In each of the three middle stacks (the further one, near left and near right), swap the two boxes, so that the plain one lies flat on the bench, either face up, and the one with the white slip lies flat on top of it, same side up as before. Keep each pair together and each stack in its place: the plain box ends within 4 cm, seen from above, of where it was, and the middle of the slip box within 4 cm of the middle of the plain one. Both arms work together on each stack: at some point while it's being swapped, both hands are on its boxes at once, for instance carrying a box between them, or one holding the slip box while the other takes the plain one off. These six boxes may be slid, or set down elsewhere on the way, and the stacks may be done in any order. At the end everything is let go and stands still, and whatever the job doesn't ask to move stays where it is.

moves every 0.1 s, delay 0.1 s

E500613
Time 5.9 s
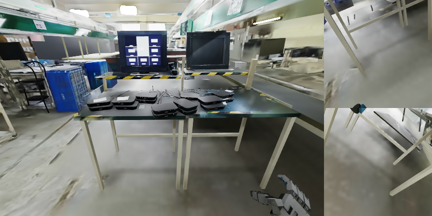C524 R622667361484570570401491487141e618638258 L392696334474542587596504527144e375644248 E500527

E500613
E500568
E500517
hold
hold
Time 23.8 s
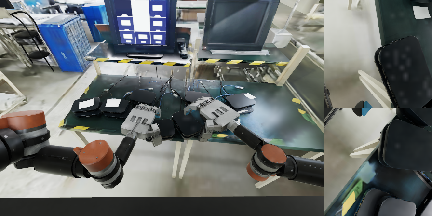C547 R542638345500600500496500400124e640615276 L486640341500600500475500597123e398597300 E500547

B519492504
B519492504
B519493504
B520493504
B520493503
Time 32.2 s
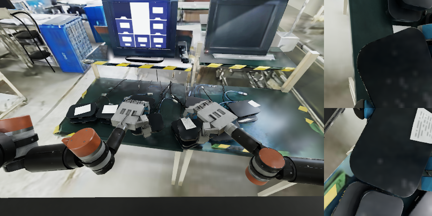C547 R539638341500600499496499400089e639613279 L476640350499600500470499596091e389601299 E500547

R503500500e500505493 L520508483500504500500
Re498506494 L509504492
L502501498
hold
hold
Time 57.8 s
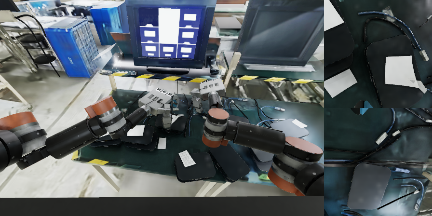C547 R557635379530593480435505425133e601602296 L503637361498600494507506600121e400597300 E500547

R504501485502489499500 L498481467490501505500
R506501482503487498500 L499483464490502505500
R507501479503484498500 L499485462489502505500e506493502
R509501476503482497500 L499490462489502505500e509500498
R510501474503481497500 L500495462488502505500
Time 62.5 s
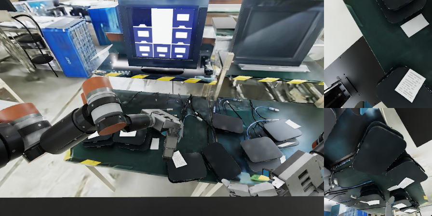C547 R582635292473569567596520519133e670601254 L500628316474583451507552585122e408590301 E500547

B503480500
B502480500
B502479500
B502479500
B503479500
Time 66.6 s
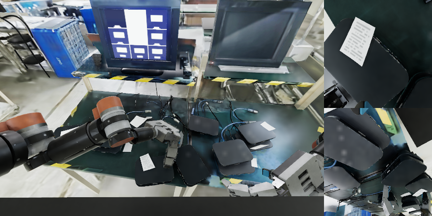C547 R582635292473569567596520519133e670601254 L501646315472583451508553584123e407597298 E500547

L502500480
L502500477
L502500477
L503500479
L502500488
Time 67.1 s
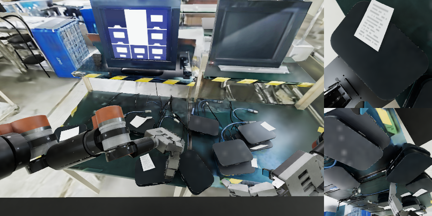C547 R582635292473569567596520519133e670601254 L502646305472583451508553585123e408598296 E500547

L500500495
L500490501
L500479505
L500465504
L501455502
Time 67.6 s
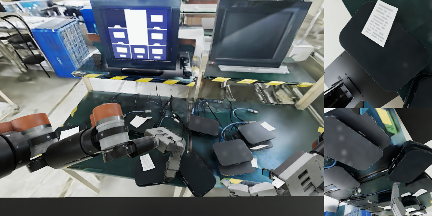C547 R582635292473569567596520519133e670601254 L502640303471582451508553584122e409596297 E500547

L503460501501502498500
L505468499502503497500
L511484496506507494500
L517496493510511490500
L519502490512513489500
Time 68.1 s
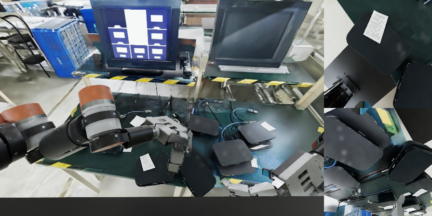C547 R582635292473569567596520519133e670601254 L506624302474588459520546587122e410590300 E500547

L523502489514516487500
L523513489514517487500
L523524489513516487500
L520532489511514488500
L517536490511513490500
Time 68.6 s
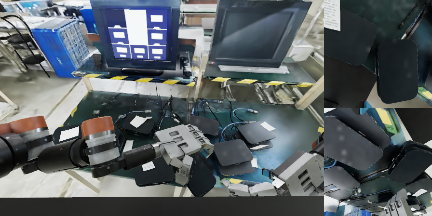C547 R582635292473569567596520519133e670601254 L519630297491599490554513583120e403601296 E500547

L510528493507509494500
L505518495503504497500
L502508498
L500502499
hold
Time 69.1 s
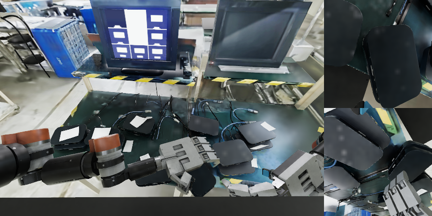C547 R582635292473569567596520519133e670601254 L524640294500600500564500577120e400609291 E500547

hold
L505504501500497500500
L510507502500494500500
L509517500499495500500
L505527499499497499500
L502527499
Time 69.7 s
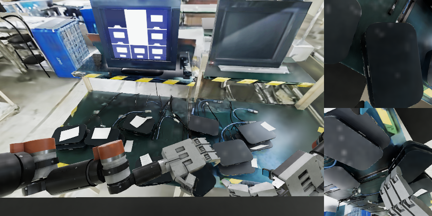C547 R582635292473569567596520519133e670601254 L527646295500600500558500581120e403615285 E500547

L500524499
L500516499
L500508499
L500503500
hold
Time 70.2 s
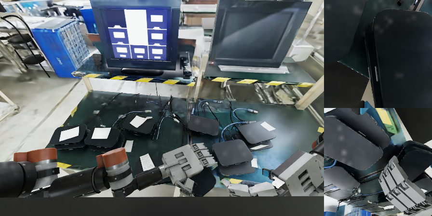C547 R582635292473569567596520519133e670601254 L527655295500600500558500582121e403619279 E500547

hold
hold
L502500501500500500462
L504500503500500500462
L504500503500500500494
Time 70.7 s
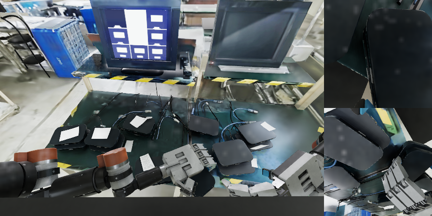C547 R582635292473569567596520519133e670601254 L528655295500600499558500582100e403619279 E500547

L504500503500500501495
L502497502
L500493500
R499500500 L500479500500500500507
L500466501
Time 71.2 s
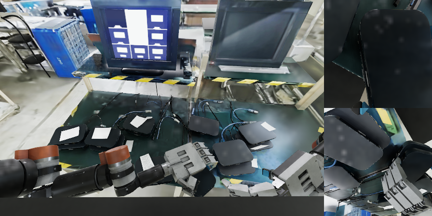C547 R582635292473569567596520519133e670601255 L529652296499600499558501582097e404617282 E500547

R489500502500497500500 L487465507
R479500504500494500500e483511523 L475467512
R464499507500491500500 L457481522
R452499509500489500500 L443494529
R448500510501488500500 L436499532501499500500
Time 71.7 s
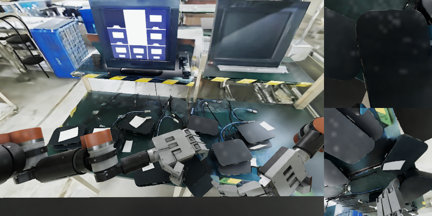C547 R570635294466570563594519529133e661605266 L515638303500600499558501582095e391607293 E500547

R448501510501488500500 L434501534
R449505509500488500500 L436501532
R451508508500488500500 L439501531
R466508505500492500500 L458501522
R479506503500495500500 L473501514
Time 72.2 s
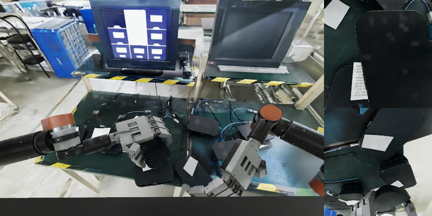C547 R544638299454569555586519548133e637606287 L483637318500600499557500582095e360595298 E500547

R490503502 L488500506
R498500500e494504499 L497500502
Re497504498
hold
hold
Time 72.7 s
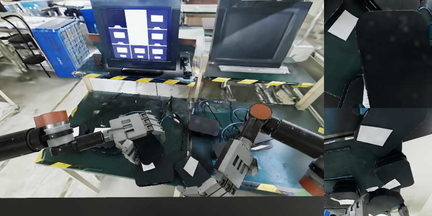C547 R540639300452569554584519551133e630606290 L478638321500600500557500582095e355591298 E500547

hold
R493510509500497500500
R486519517500494500500
R488528513500496499500
R493535508500498499500
R497532503e480512494
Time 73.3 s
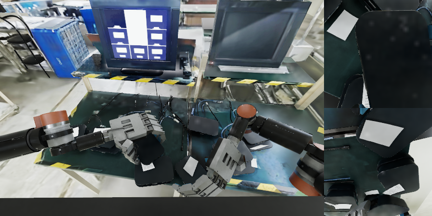C547 R535649305448569551581519556133e621606293 L478638321500600500557500582095e355591298 E500547

R499527500e485513492
R498516499
R500508500
R500503500
hold
